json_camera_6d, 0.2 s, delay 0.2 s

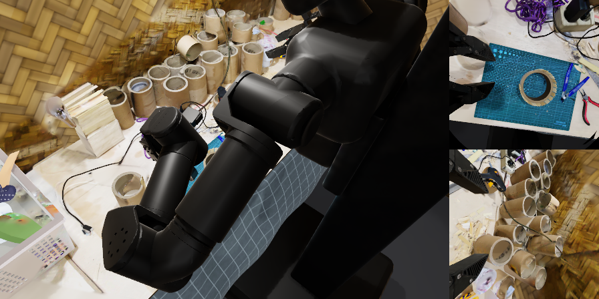R 165 -384 1141, -73 10 67, 42 -71 56, 108. L -119 72 927, 13 44 89, 85 41 -33, 45. Camera 865, 0 -62 -79
{"right": {"position": [0.165, -0.384, 1.141], "rotation": [-0.537, -0.695, -0.478, 0.419, -0.711, 0.564], "gripper": 0.108}, "left": {"position": [-0.119, 0.072, 0.927], "rotation": [0.512, -0.796, 0.323, 0.849, 0.411, -0.331], "gripper": 0.045}}

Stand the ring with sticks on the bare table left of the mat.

{"right": {"position": [0.165, -0.384, 1.141], "rotation": [-0.537, -0.695, -0.478, 0.419, -0.711, 0.564], "gripper": 0.108}, "left": {"position": [-0.064, 0.002, 0.984], "rotation": [0.531, -0.793, 0.299, 0.836, 0.434, -0.335], "gripper": 0.046}}
